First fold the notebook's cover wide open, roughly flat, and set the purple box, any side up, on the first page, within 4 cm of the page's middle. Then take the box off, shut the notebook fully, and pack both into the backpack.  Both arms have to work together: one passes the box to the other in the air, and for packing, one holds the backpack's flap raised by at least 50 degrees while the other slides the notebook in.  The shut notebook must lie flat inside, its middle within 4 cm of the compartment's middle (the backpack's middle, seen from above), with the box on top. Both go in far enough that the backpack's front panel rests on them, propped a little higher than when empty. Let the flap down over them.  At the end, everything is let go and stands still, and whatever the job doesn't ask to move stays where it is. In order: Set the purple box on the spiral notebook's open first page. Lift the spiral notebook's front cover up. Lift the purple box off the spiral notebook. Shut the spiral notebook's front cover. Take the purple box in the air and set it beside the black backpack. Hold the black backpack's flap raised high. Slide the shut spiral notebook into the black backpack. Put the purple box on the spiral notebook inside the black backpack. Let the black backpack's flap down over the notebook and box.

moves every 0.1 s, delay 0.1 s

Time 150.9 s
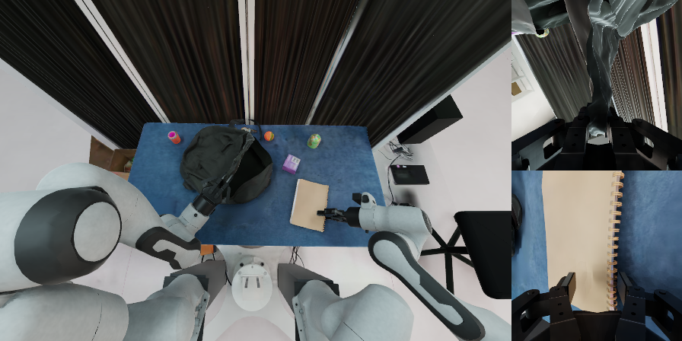C569 R571706280437576517574565482047e629613162 L473666312563482576422476558011e427559249

R497502506499503499500 L470461511487505481490
R499502505499503500491e503502504 L471463511487504482490
R500501505499503501491 L472466511487504483490
R500500505500503503470 L474469511488504484490
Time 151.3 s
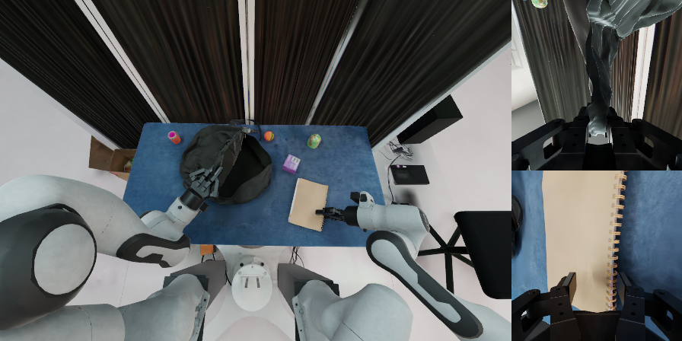C569 R570706281437576516574565482042e629613163 L465658315562479576422498563011e425555241

R500499505500503504478 L475472511489504485490
R500498505501503506464 L476474511489504486490
R500497506501503507480 L477476512490504486490
R501497505501502508481 L485481510492504491490
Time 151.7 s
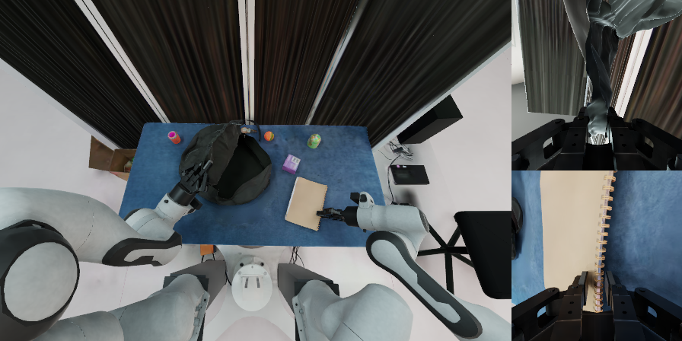C569 R570706281436575517573566481019e629614163 L458652318560476576425518564011e425552235

R501497505501502508481 L492486507495503496490
R501493504502501509481 L497490505497502499490
R501490504502501510490 L499492504
R501482503503501513490 L500492503
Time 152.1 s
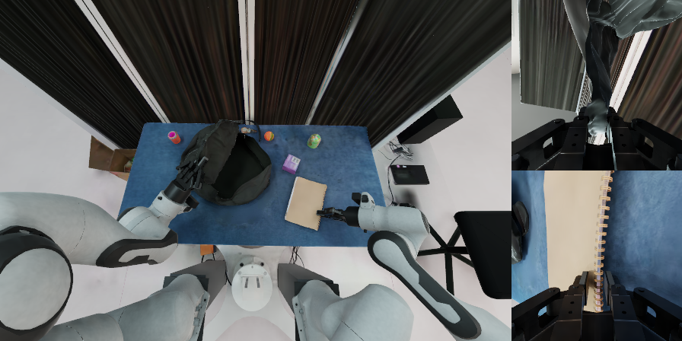C569 R569706281433572519569569481018e629617161 L455649319560476577427525564011e424552233

R501475503504500515490 L500492503
R501466503505500517484 L500492503
R502462504505501517485 L500492503
R503464505505501515487 L500492503
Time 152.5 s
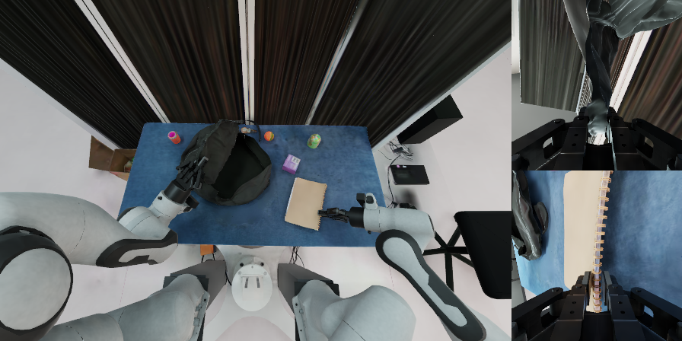C569 R569700281425563520561578483013e627621157 L455649319560476577428525564011e424551232

R503467506504501514488e494509490 L500493503
R503471506503501512489e497503495 L501495502
R503475506502501510490 L502497501
R503478505502500508490 L502500500
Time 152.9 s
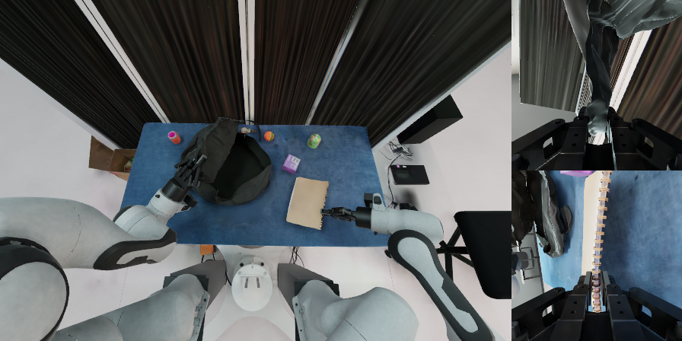C569 R569692281418553523551585486010e624624152 L454647320560477576428525564011e425550229

R503479504502500508490 L503501500
R503479503502501508490e499495499 L503502499
R503479504502501509490e499495499 L503502499
R503480504502501508490 L503502499
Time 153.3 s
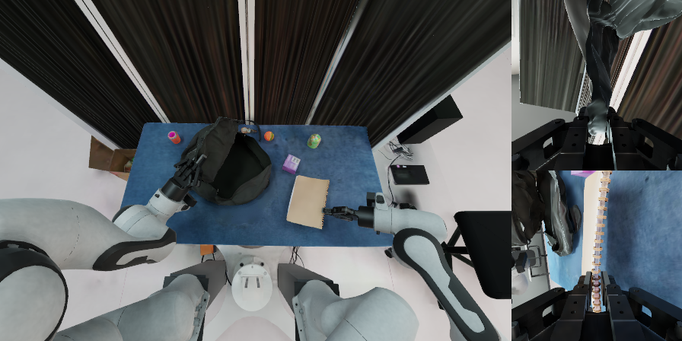C569 R568688282416548523547588488010e624624152 L454647320560477576428525564011e425550229

R504484502501501506490 L503502499
R504487502500501505490 L503502499
R504489502500501504490 L503502500
R504490502500501504490 L502501500
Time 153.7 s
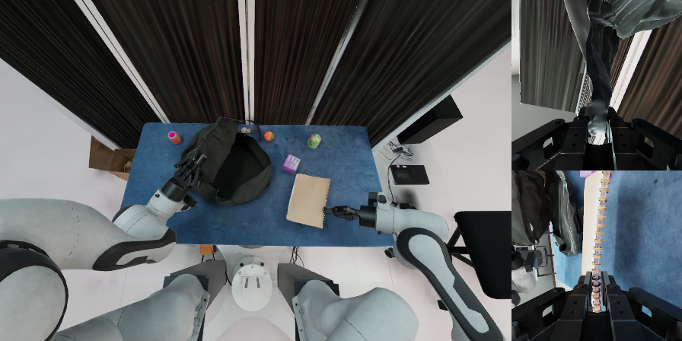C569 R568687282415546523545589489010e624624152 L454647320560477576428525565011e425550229

R504490502500501504490 L502501500
R504490502500501504490e500493501 L502501500
R504490502500501503490e500493501
R504491502500501503490
R504492501
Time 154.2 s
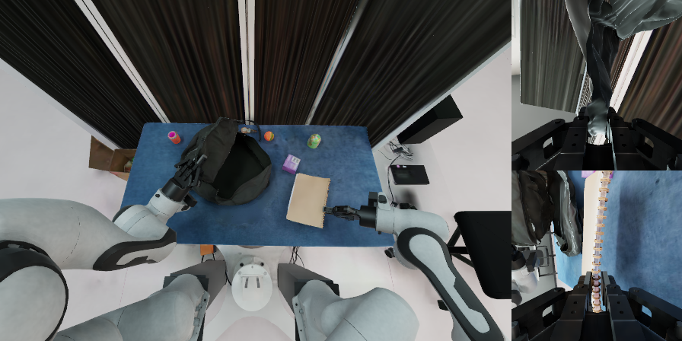C569 R568686282414546524544589489010e624624152 L454647320560477576428525565011e426550229

R504492501499501503490
R504492501499501503490
R504492501499501503490
R504492501
R504492501
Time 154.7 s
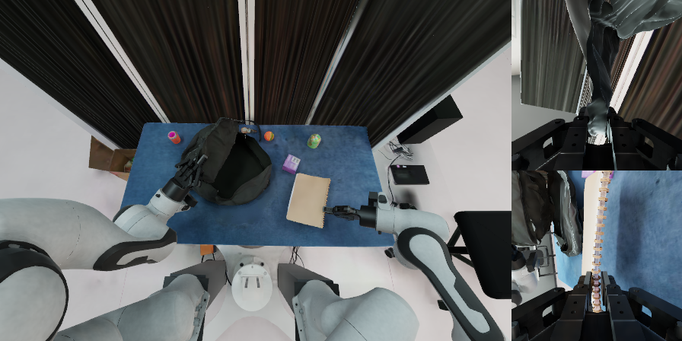C569 R568686282414545524544589489010e624623152 L455647320561477576428525565011e426550229

R504494501
R503497500
R502500499
R501501498
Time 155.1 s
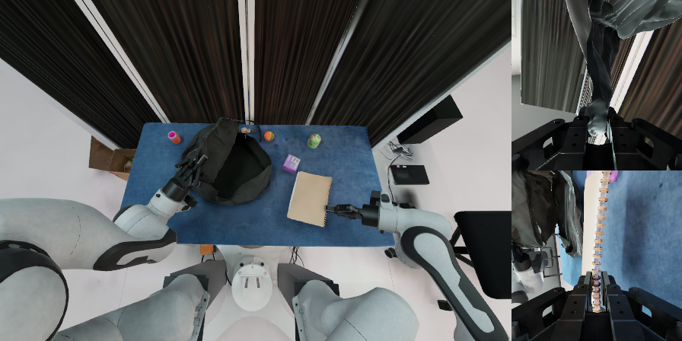C569 R569684283413543525542590488010e624623152 L455647320561477576428526565011e426550229

R500501498
R501501498
R500501498
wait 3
R495497510500492501490
R490494522500484502490
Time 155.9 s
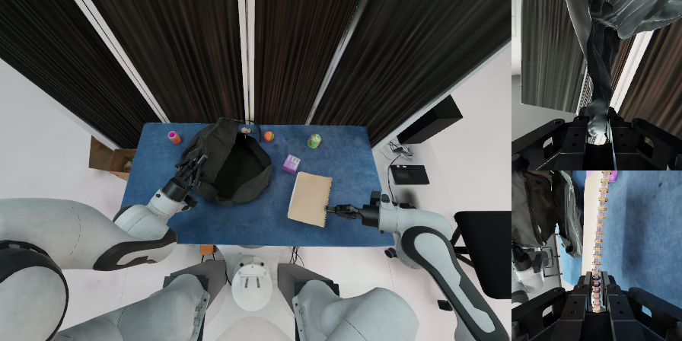C569 R569684282413543523541590489010e626622155 L455647320561477576428526565011e426550229

R485492535500477503490
R482491546500474504490e547504599
R479490553500472505490e542505610
R480491552499472505490
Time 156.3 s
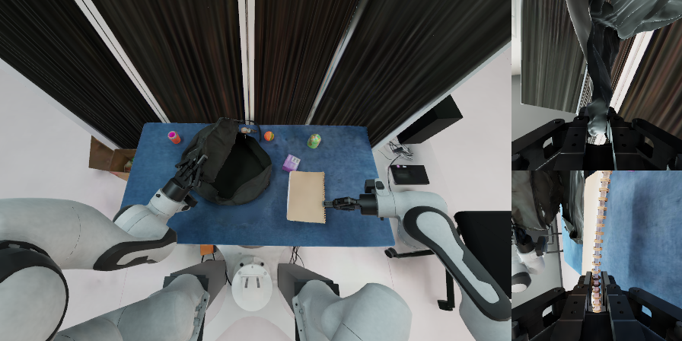C569 R566681288409541505541591497010e633622169 L455647320561477576428526565011e426550229

R482493549499473505490
R485493546499474505490
R483494545499477506490e499507596
R480496545499480507490e491507591
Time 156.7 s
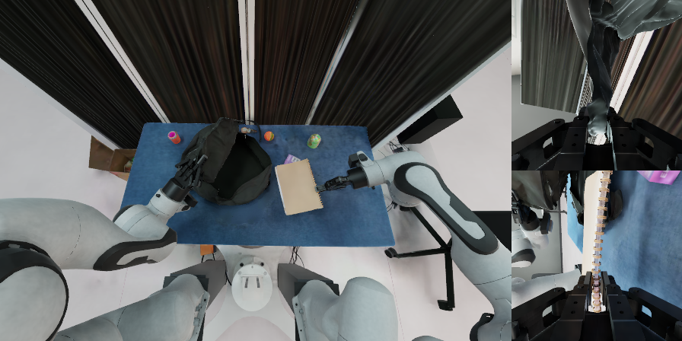C569 R559677302410539478538592509010e639621201 L455647320561477576428526565011e426550229

R473501543498486506490
R469506540498491504490
R473509531497495502490
R472510527497498503490e487505541
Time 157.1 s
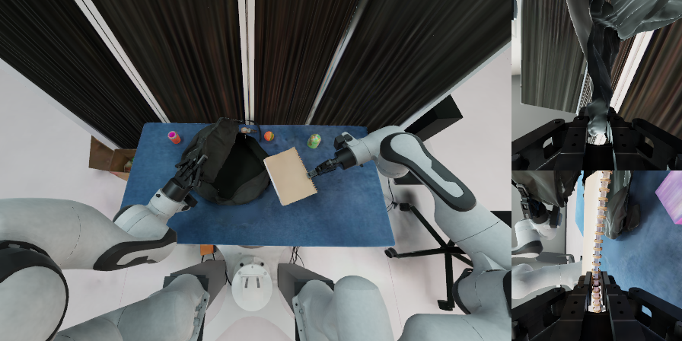C569 R551674314413536465532593515010e636621223 L455647320561477576428526565011e426550229

R470511527497500503490e486506538
R471513526497501502490
R467514529497501501490
R464514532497501501490
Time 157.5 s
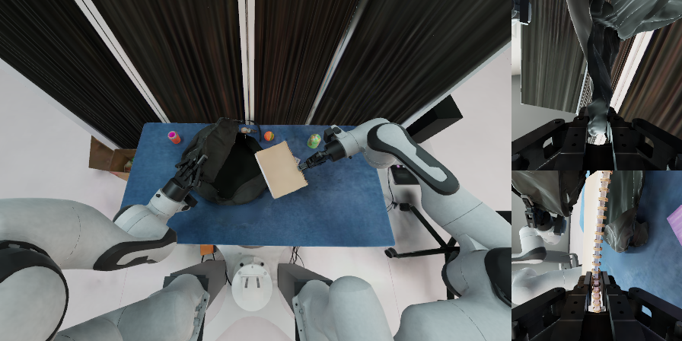C569 R543674321413533463529594515010e633621233 L455647320561477576428526565011e426550229

R465513531497501501490e480505538
R460515530497502500490e479505538
R458517527497502499490
R466517520498501498490
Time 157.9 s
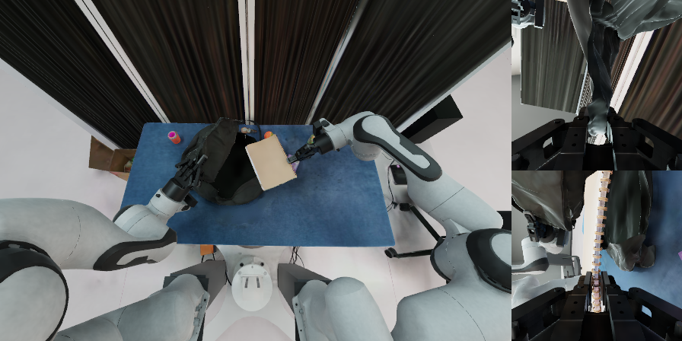C569 R532674329412531464528595514010e628621243 L455647320561477576428526565011e426550229

R463518512498501497490
R460519506498502496490
R469519502498503496490e489496514
R465520496498503495490e490493512
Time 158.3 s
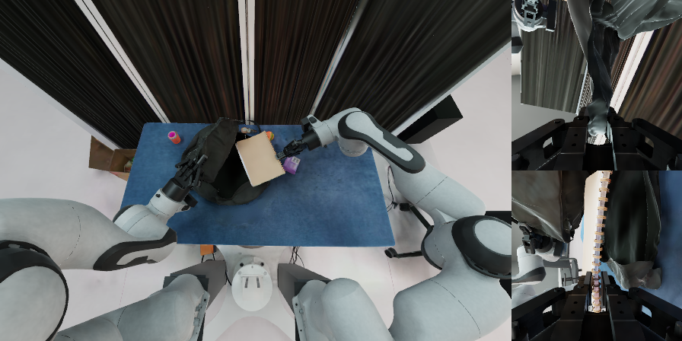C569 R522675333413533464529594516010e624621249 L455647320561477576428526565011e426550229

R463521491498502493490
R469520490498502493490
R469519491498502492490
R471519494498502492490
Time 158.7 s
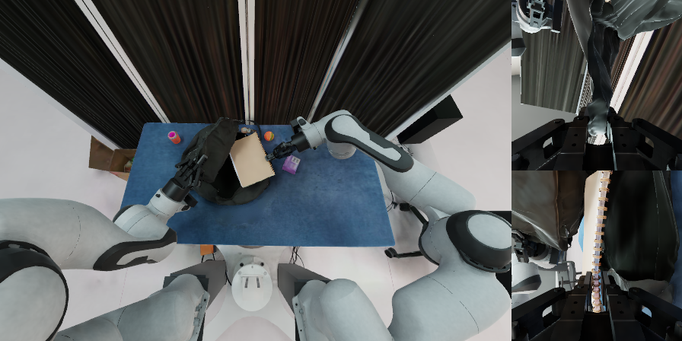C569 R512677332413535466531594517010e622621252 L455647320561477576428526565011e426550229

R473519495498502492490
R479518496498502492490
R481518497498501492490
R482517498498501493490
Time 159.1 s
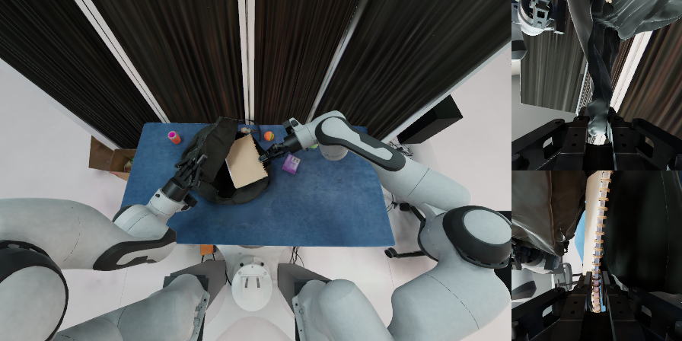C569 R506679331414538467534592517010e619619254 L454647320561477576428525565011e426550229

R483516499498501493490
R483516500499501494490
R484516500499501494490
R484516501499501494490
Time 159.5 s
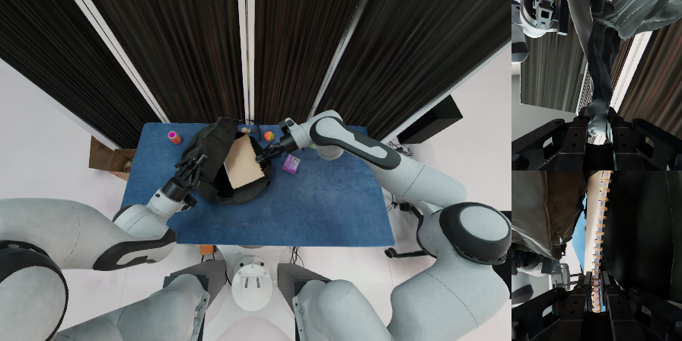C569 R502680332415540467536592517010e618617256 L454647320561477576428525565011e426550229

R484515501499501494490
R487515500499501494490
R490514500499501495490
R492514499499501495490
